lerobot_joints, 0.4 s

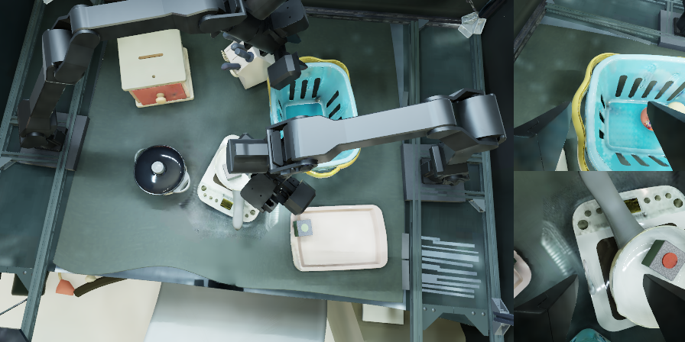R joints 7 111 90 -55 -4 -46, -86 -57 112, -11 24 -97, 56 82 14, 51. L joints 22 130 128 -43 6 0, 175 -109 205, 13 -69 -71, -96 -26 7, 60. Camera -237 -57 859, 23 2 -97, 9 -100 0
{"right_j1.pos": 6.8, "right_j2.pos": 110.5, "right_j3.pos": 90.0, "right_j4.pos": -54.9, "right_j5.pos": -3.9, "right_j6.pos": -45.8, "right_grip.pos": 59, "left_j1.pos": 21.5, "left_j2.pos": 130.2, "left_j3.pos": 127.8, "left_j4.pos": -42.9, "left_j5.pos": 5.5, "left_j6.pos": -0.4, "left_grip.pos": 70}

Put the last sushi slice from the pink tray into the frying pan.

{"right_j1.pos": 20.6, "right_j2.pos": 89.7, "right_j3.pos": 59.4, "right_j4.pos": -38.2, "right_j5.pos": 0.6, "right_j6.pos": -60.3, "right_grip.pos": 59, "left_j1.pos": 21.5, "left_j2.pos": 130.2, "left_j3.pos": 127.8, "left_j4.pos": -42.9, "left_j5.pos": 5.5, "left_j6.pos": -0.4, "left_grip.pos": 71}
